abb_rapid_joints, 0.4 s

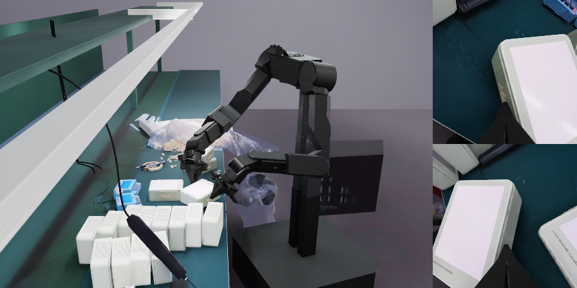R joints -45 -3 56 -51 -52 4 47, 528 136 72, 26 60 -75, 67 -68 -31, 0. L joints 11 -19 -16 91 43 31 -47, 478 244 55, 66 -12 -75, 25 -90 37, 0. Camera 984 1690 840, -32 -88 -34, -94 34 0
T_ROB_R: MoveAbsJ [-44.6,-2.6,55.9,-51.1,-52.2,3.9,46.5], vmax, fine, tool0;
T_ROB_R: g_MoveTo 0.0;
T_ROB_L: MoveAbsJ [10.7,-19.4,-16.0,91.3,43.0,31.2,-47.3], vmax, fine, tool0;
T_ROB_L: g_MoveTo 0.0;

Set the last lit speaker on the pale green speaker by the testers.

T_ROB_R: MoveAbsJ [-44.4,-3.2,55.3,-57.1,-53.1,2.3,49.5], vmax, fine, tool0;
T_ROB_L: MoveAbsJ [12.6,-19.2,-16.7,95.8,42.6,32.1,-50.5], vmax, fine, tool0;
